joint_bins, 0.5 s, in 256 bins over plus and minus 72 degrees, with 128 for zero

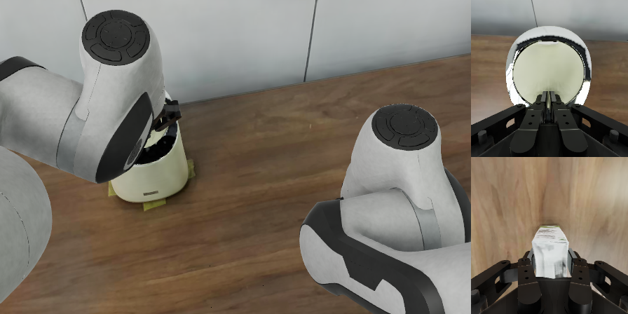R joints 2 -24 0 -165 0 140 46, 340 -243 81, -1 1 -100, -100 0 1, 40. L joints 14 5 -36 -126 15 143 -80, 554 38 157, 26 1 -97, 4 -100 0, 5. Camera 5 10 1006, 49 -11 -87, -21 -98 0

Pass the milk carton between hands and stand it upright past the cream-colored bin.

137 132 102 129 156 128 91 254 124 105 128 113 107 125 138 212
